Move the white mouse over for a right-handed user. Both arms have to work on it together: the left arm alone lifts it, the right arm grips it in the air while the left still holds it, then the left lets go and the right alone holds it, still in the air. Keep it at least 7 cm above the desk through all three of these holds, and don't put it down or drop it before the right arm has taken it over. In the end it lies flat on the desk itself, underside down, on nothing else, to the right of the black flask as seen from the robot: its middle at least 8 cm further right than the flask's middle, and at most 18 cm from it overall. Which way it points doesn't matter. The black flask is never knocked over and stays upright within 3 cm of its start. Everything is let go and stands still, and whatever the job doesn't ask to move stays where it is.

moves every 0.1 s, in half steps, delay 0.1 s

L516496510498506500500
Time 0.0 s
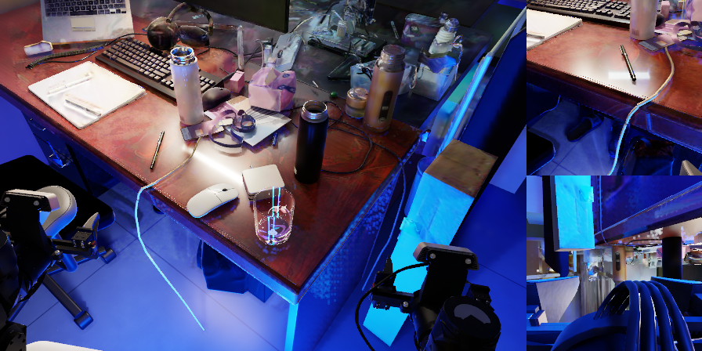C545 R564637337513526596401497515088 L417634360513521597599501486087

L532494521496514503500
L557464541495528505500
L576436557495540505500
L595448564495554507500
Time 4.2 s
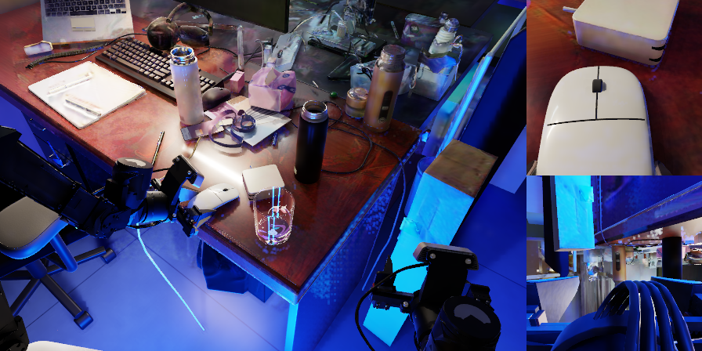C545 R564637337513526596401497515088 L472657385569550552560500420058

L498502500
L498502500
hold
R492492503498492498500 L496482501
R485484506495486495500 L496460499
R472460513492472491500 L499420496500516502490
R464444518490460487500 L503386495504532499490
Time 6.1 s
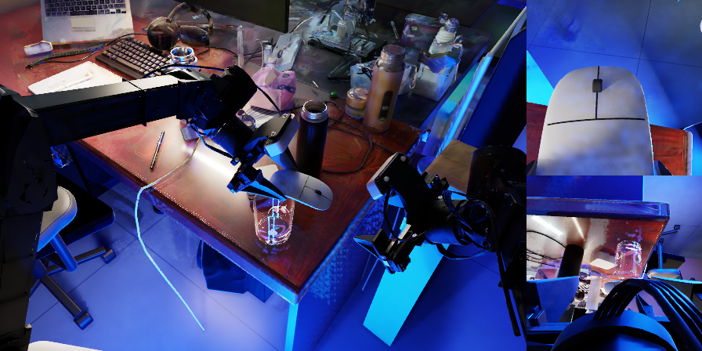C545 R543622347445565552438509422088 L516623365575558467455507411058

R484496499496488499500 L518484473495518495490
R493498497 L505482481495510495490
R497500494 L501480484495506493490
R497500496 L504480485495506493490
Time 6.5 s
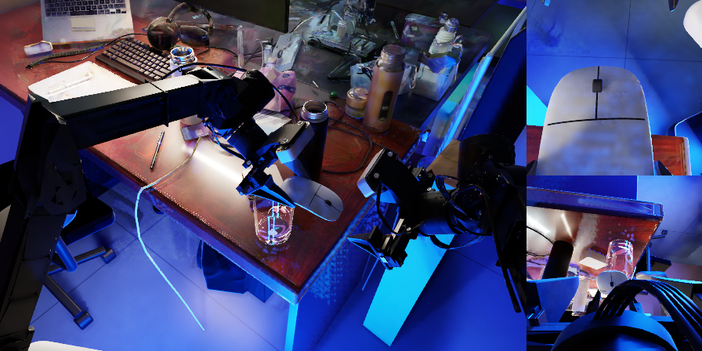C545 R541621347442567547444509418088 L519624363571559461447507415058

R497500496 L504480485495504493490
R497498496 L504480485495504493490
L502484488495504495490
L501486492
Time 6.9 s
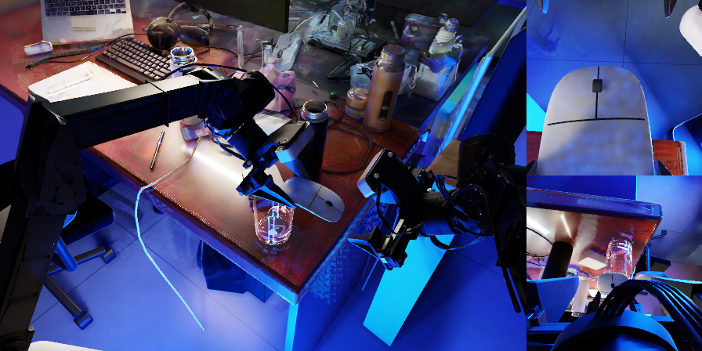C545 R541621347442567546444508417088 L519623361571557459446506416058

L499490496
L500494498
L500494500
hold
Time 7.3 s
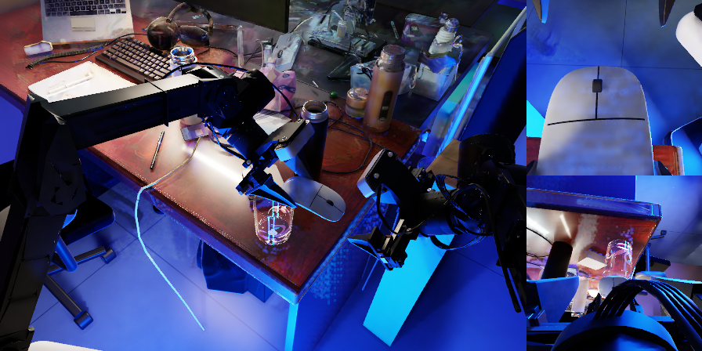C545 R541621347442567546444508417088 L519622361572556458446506416058

hold
hold
hold
R487502508
R476506516
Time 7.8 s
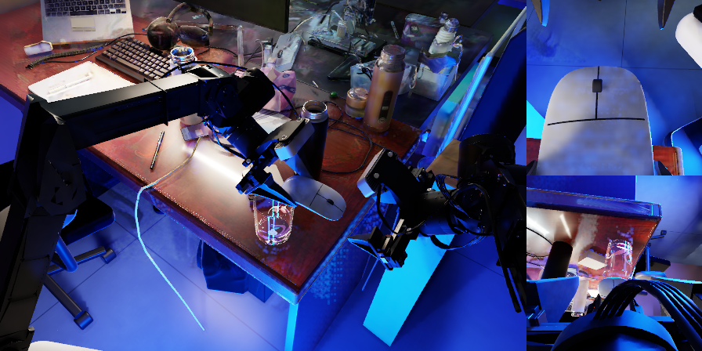C545 R540621347441567546445508417088 L519622361572555458446506416058

R466508528
R463512532
R463510534
R469508531
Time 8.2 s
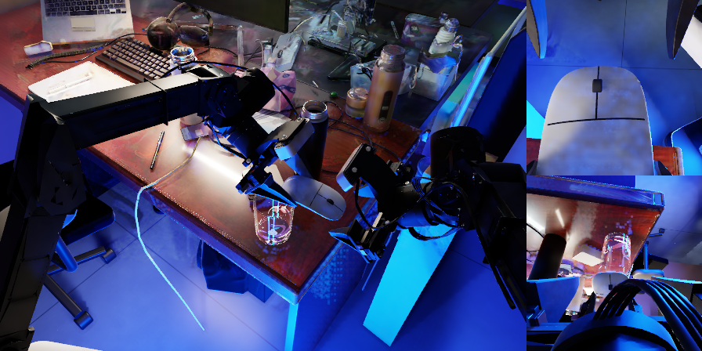C545 R533622351440566545446508416088 L519622361572555458446506416058

R476506526
R481504523
R489500520
R494498515
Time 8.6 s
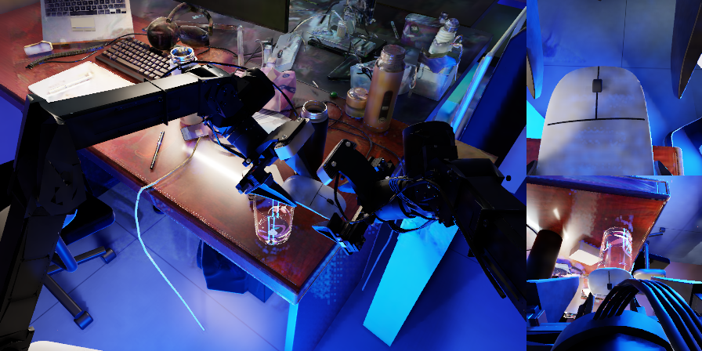C545 R527623354441567544446507416088 L519622361572555458446506416058

R500498510502504500460
R503500508502502500460
R503500508502502498472
R500502502500502500488
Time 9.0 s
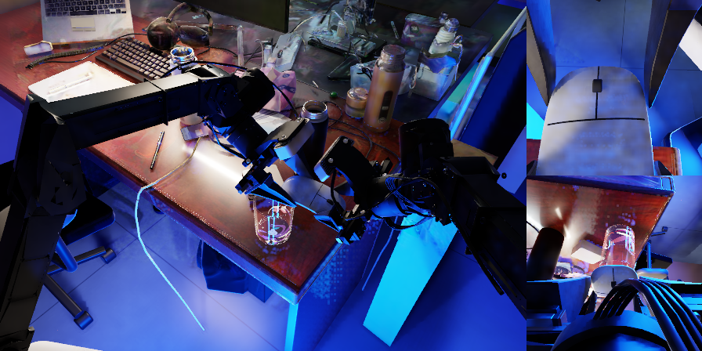C545 R527623356441567546445508417058 L519622360572555457446506416058

R500502502500502500489
R500502502500502500489
hold
hold
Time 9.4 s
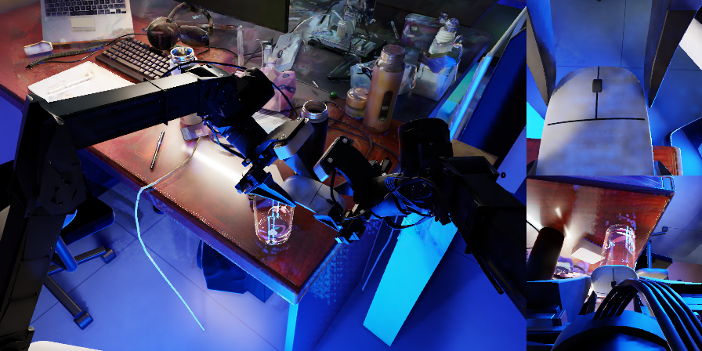C545 R527623356441567546445508417058 L519622361572555457446506416058

hold
hold
L502502500502500500531
L502500500502500500531
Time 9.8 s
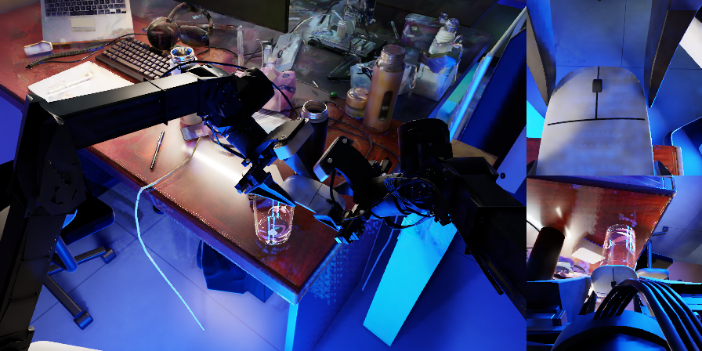C545 R527623356441567546444508417058 L519622361572555458446507416062

L500502498500500500522
L495504497498500502505
L496502499
hold
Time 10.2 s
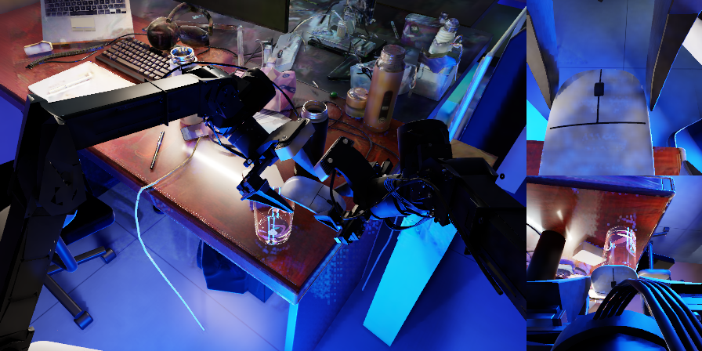C545 R527624356442567546443508418058 L519622361572555458445508417087

hold
R515500494 L482496511
R532502487500500500490 L465494522
R540506498498518500490 L442486532
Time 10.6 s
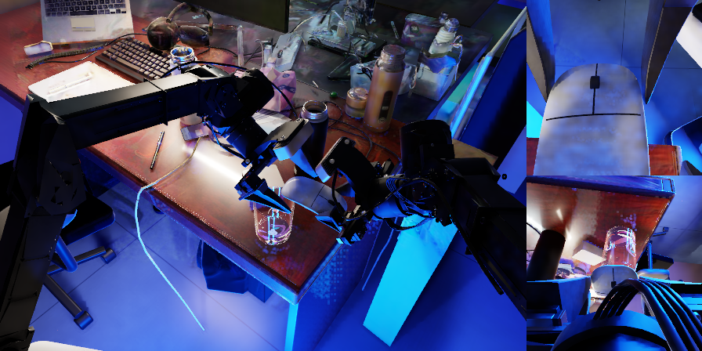C545 R529624355442567546444508418058 L518622361572555458446506416087

R538510508498534502490 L431482535500500500500
R536512533498552502490 L425480524500488500500
R535512551498562502490 L423482514500478498500
R531512564499566504490 L425484502502472498500
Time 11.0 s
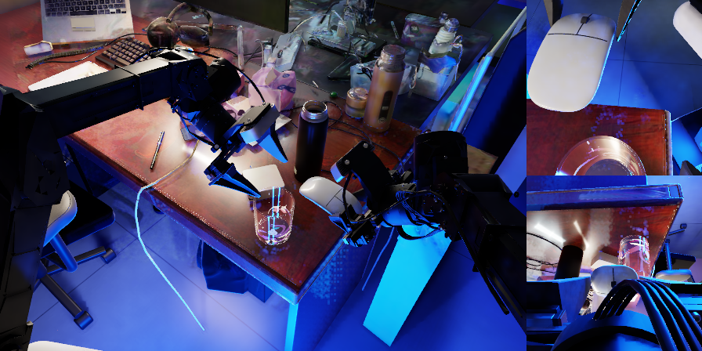C545 R535626357452568556428506431058 L504619367574556462450506413087

R529514566499568504490 L423490500504470497500
R529516564499568504490 L430498495502476500500
R530516562501570504490 L441500495502482502500
R532518560501570504490 L457504497502488502500
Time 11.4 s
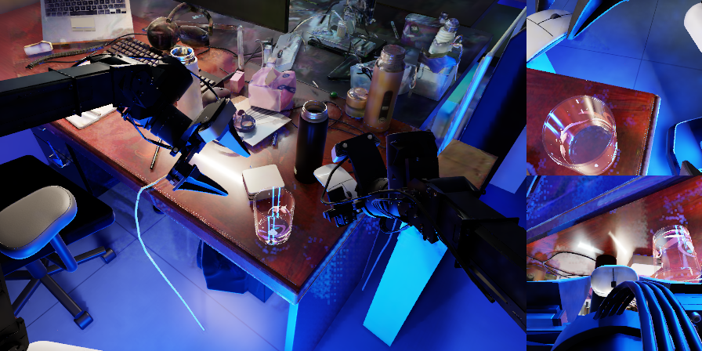C545 R539630367476569568407503463058 L490616366580554474465507407087

R532516560503570504490 L469506497502492502500
R534514557505570503490 L486506500
R533514555505572503490 L494506503
R534518549505572503490 L499508504
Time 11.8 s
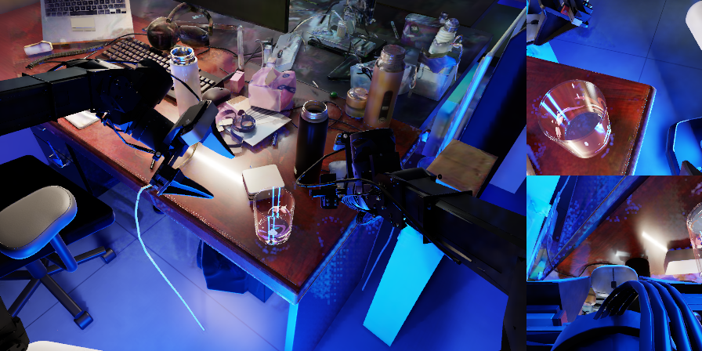C545 R542636377502572570400502501058 L485616364581554478469508405087

R534522545504572501490 L499508504
R534532537502572502490 L499506504
R536538533502572500490 L499506504
R534540525502566498490 L501506504
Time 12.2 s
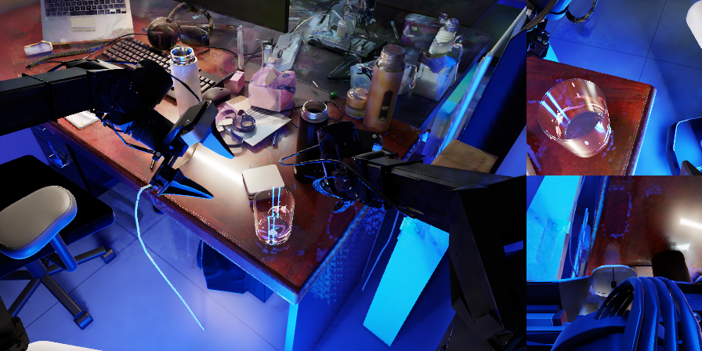C545 R545643385528573563408500540058 L484616365581555478469508405087

R531538519503558495490 L500504502
R528538512503542495490
R526538508505530493490
R523530506505518491490
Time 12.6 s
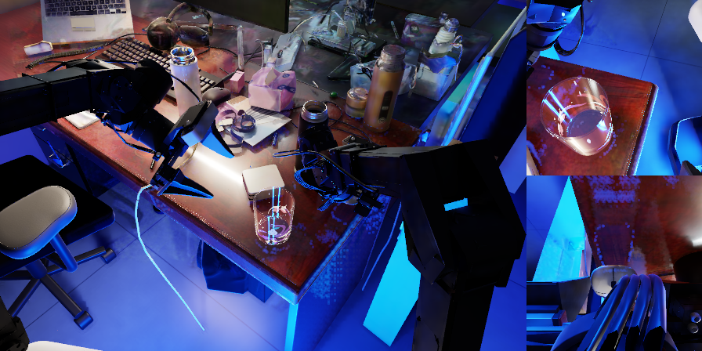C545 R548653388543574551423500564058 L484616365581555479469508405087

R521520507506512489490
R519510507507508491490
R516510501505506491490
R514506498503504493514
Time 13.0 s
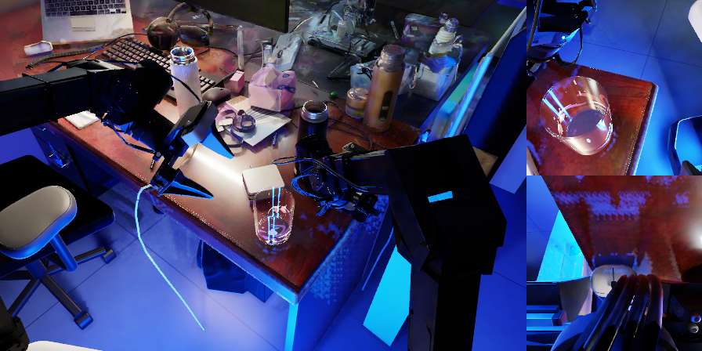C545 R549657390546573551426500567058 L484616365581555479469508405087

R512504496501504494514
R511504494499504494510
R512500496499504494500
R512498496499504494500
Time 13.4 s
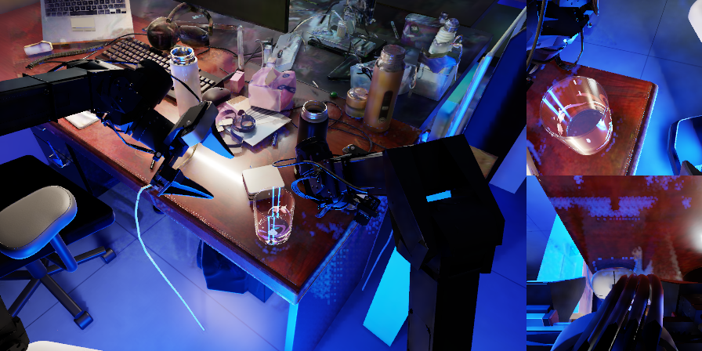C545 R549658389547572551426500567070 L484616365581555479469508405087

R512498496499504494500
R505482495499502496500
R497466494500500500500
R490434487
R485410484
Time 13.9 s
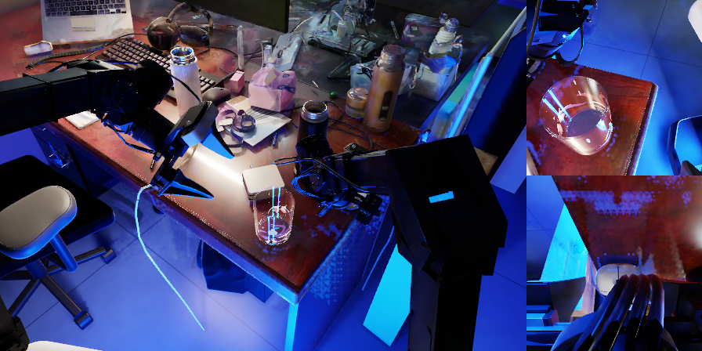C545 R550655388548572550427502568070 L484616365581555479469508405087

R482406479
R484414474
R490438477
R493456481
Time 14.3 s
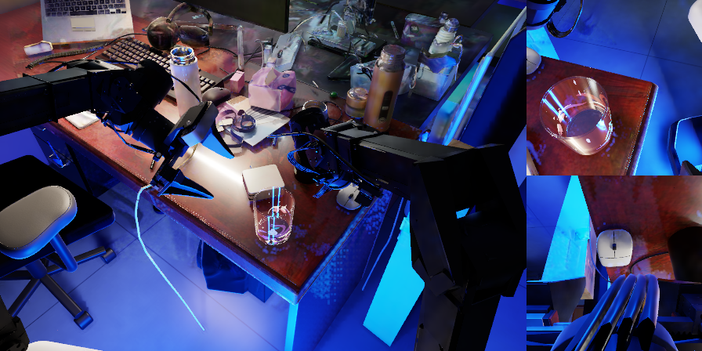C545 R546639386547572551426500567070 L484616365581555479469508405087

R500478488
R503486493
R504490497
R502490500
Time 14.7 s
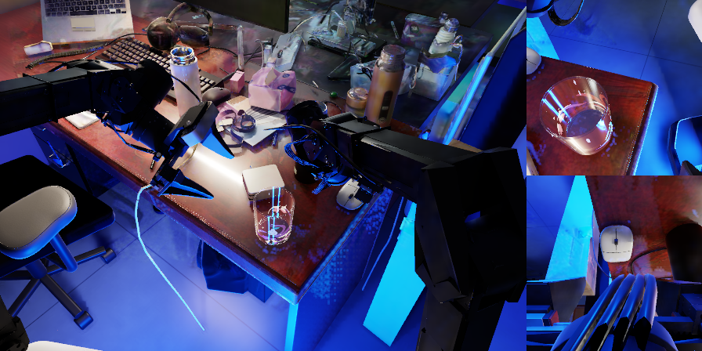C545 R545636384547573550426501567070 L484616365581555479469508405087

R502490500
R502492500
R502494500
R502496500
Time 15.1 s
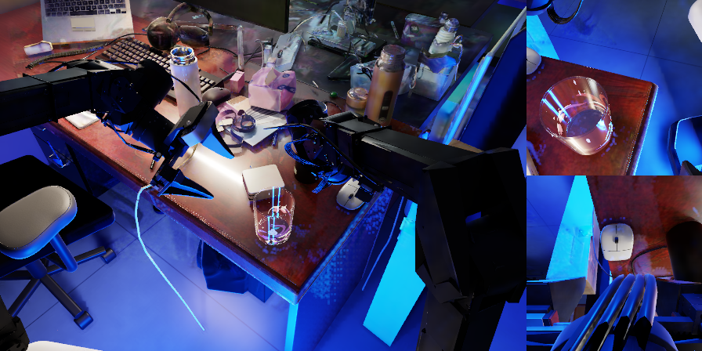C545 R545635384547572550426501568070 L484616365581555479469508405087

hold
hold
hold
hold
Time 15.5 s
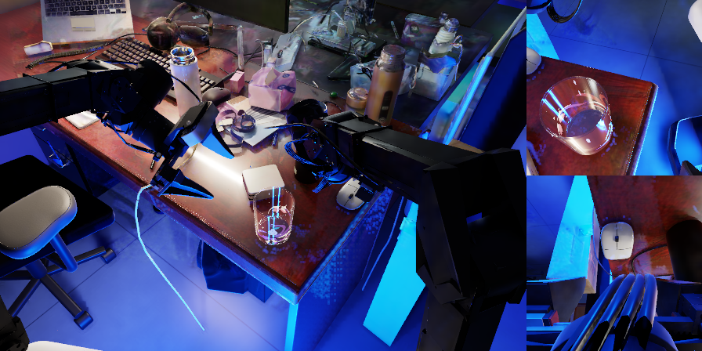C545 R545635384548572550427501568070 L484616365581555479469508405087

hold
hold
hold
hold
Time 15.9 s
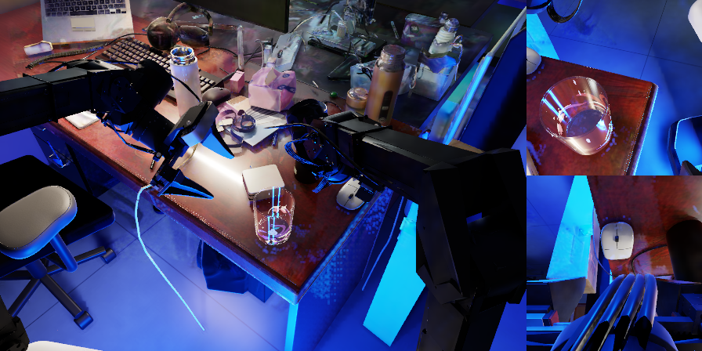C545 R545635384548572550427501568070 L484616365581555479469508405087

hold
hold
hold
hold
